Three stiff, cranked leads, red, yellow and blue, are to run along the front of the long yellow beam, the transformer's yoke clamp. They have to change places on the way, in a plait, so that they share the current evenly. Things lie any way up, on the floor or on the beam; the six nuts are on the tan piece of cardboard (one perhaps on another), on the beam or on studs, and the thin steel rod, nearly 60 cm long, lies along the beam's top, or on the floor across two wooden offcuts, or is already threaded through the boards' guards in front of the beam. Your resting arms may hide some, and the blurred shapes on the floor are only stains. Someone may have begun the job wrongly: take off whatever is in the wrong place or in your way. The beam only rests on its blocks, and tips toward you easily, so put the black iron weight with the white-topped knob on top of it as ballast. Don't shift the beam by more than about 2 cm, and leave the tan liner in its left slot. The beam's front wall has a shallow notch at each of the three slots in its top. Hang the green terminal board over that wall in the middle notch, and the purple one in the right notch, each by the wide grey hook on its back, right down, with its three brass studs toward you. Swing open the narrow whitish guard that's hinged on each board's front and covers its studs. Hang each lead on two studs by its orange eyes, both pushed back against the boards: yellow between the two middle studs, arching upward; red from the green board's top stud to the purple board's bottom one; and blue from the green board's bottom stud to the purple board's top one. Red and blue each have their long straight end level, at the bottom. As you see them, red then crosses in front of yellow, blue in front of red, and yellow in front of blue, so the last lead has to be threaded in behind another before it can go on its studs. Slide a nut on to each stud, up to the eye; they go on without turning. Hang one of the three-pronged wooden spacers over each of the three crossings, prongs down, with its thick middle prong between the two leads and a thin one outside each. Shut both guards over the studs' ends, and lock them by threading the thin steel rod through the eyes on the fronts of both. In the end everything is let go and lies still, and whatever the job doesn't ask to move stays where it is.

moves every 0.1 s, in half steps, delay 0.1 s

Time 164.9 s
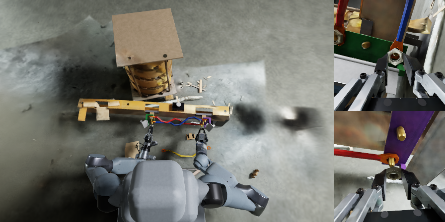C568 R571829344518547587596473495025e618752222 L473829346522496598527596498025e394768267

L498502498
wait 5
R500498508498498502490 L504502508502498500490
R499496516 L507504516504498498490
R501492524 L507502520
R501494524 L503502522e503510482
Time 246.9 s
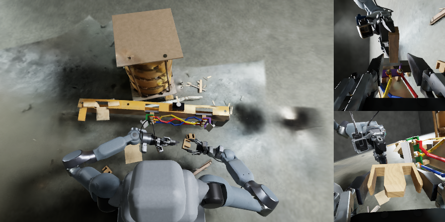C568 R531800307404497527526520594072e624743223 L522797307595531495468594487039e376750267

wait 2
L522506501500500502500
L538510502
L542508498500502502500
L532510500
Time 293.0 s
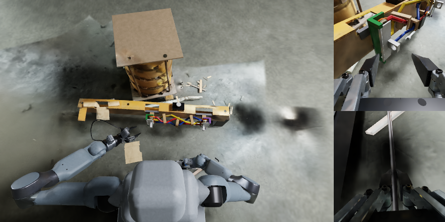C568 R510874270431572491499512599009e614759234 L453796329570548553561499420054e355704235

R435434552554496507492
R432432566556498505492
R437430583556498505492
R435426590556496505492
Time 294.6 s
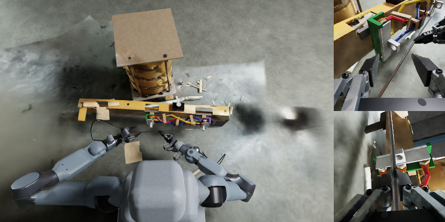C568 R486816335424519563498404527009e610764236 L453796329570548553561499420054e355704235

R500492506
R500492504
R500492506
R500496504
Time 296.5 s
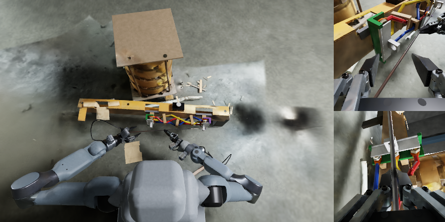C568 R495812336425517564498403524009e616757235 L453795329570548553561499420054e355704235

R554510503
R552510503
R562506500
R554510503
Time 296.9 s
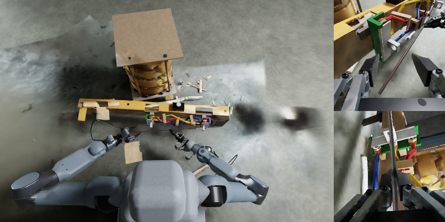C568 R508812336425517563499403524009e621750235 L453795329570548553561499420054e355704235

R554508503
R562504502
R556510503
R554510503498502500492
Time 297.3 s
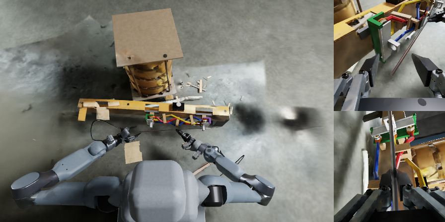C568 R519813337425517564498403524009e625743235 L453795329570548553561499420054e355704235

R564506502
R556510503
R554510503
R556506501
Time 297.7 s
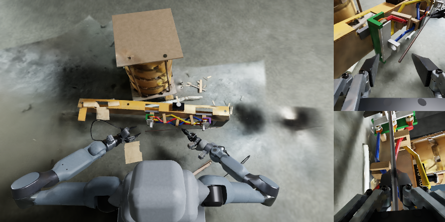C568 R529813338425517564499403525009e627739235 L453795329570548553561499420054e355704235

R558508505
R546506505e502492492
R538506502500502502492e502496492
R538506504
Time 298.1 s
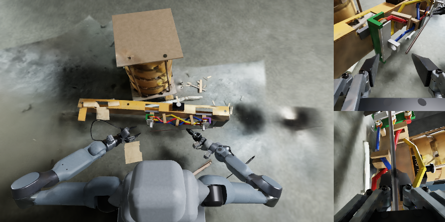C568 R538813339425517564499403525009e629735234 L453795329570548553561499420054e355704235

R530508502498502500492
R520504501
R516502503498506500492
R516502505498508500492
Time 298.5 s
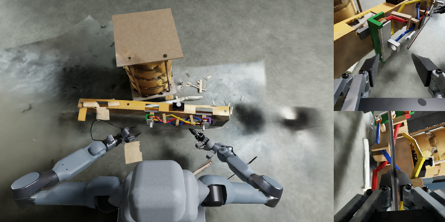C568 R542814339426516565500403525009e629734234 L453795330570548553561499420054e355704235

R516504505500506500492
R516504505500506500492
R512504507498510500492
R506502508498512500492
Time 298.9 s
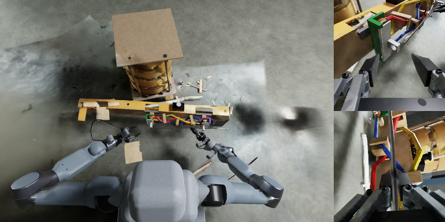C568 R545814341429516569501403524009e629734234 L453795329570548553561499420054e355704235

R500502502500506500492
hold
hold
R502504498
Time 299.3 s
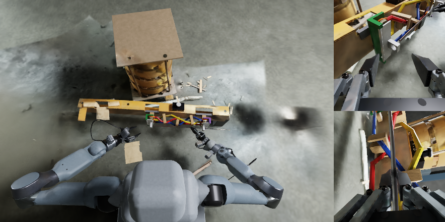C568 R545814342432516571502403524009e629734233 L453795330570548553561499420054e355704235

R502504498
hold
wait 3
R498500500498502500492
R494502498
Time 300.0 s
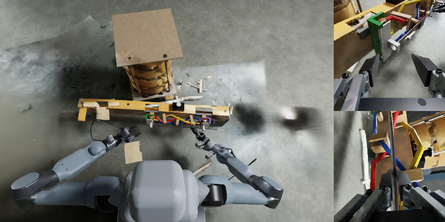C568 R546814342432517572502403525009e629734233 L453795330570548553561499420054e355704235

R484500497
R478500499
R472500500
R472498500
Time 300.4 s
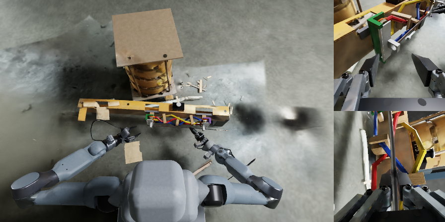C568 R543815341433517572502403525009e628735233 L453795330570548553561499420054e355704235

R474498503
R474498501
R458498502500500498492
R440498503
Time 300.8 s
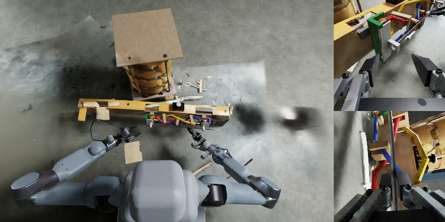C568 R538815342433518572502403526009e627738232 L453795330570548553561499420054e355704235

R430494502
R440494503
R454494503500498498492
R462496502
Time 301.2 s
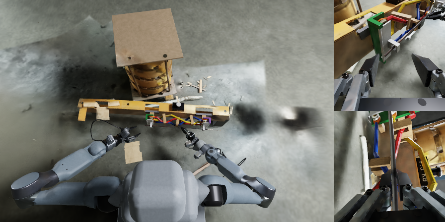C568 R526815342433519572501403526009e624744232 L453795330570548553561499420054e355704235

R468496502
R472496500
R478496501
R480496501
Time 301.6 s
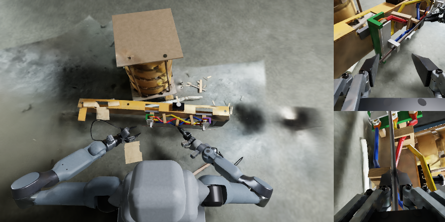C568 R521815342433519572500403526009e623747233 L453795330570548553561499420054e355704235

R480498501
R482498501
R488498501
R494498502
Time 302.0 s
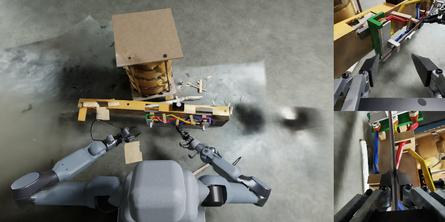C568 R518815342433519572500403526009e622749233 L453795330570548553561499420054e355704235

R496500502
R496504500
R498506500
R500504500
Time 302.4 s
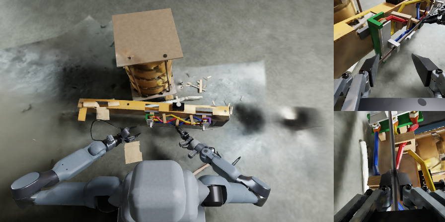C568 R517815342433519572500403526009e621749233 L453795330570548553561499420054e355704235

hold
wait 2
R500502502500500500522
R500502502500500500522
R500502500500500500517
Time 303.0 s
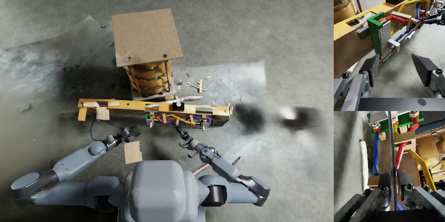C568 R517815343433518572500403525018e621750233 L453795330570548553561499420054e355704235

R502504498498500498505
R502504498
hold
hold
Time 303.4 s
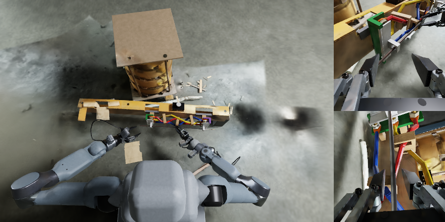C568 R517815343433519572500403525029e621750233 L453795330570548553561499420054e355704235

hold
hold
hold
hold
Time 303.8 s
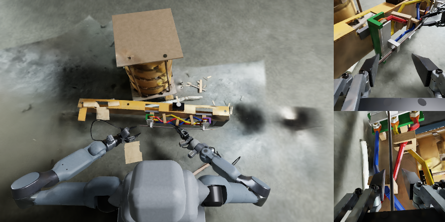C568 R517815343433519572500403526030e621749233 L453795330570548553561499420054e355704235

R513496485
R528492470
R545488448
R556484437
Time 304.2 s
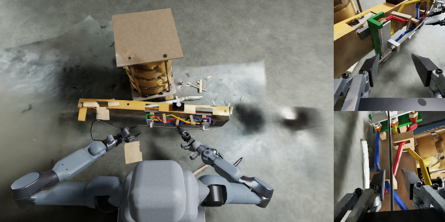C568 R521814338433519572500403526030e624744232 L453795330570548553561499420054e355704235

R541490450
R522496469
R507494486
R502498496
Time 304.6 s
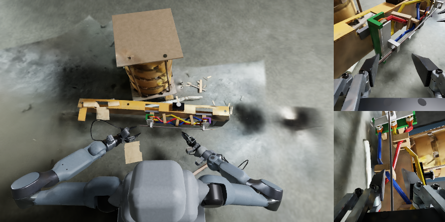C568 R528812330433519572500403526030e629734230 L453795330570548553561499420054e355704235

hold
hold
hold
hold
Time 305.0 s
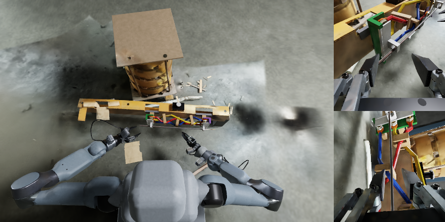C568 R529812330433520572499403526030e629734230 L453795330570548553561499420054e355704235

hold
hold
hold
hold
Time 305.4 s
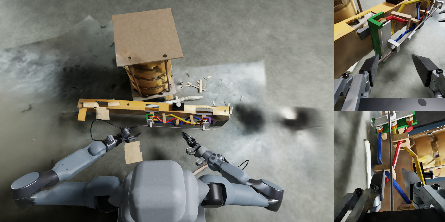C568 R529812330433520572500403526030e629734230 L453795330570548553561499420054e355704235

hold
hold
hold
hold
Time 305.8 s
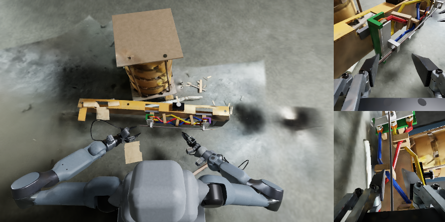C568 R529812330433520572500403526030e629734230 L453795330570548553561499420054e355704235

done
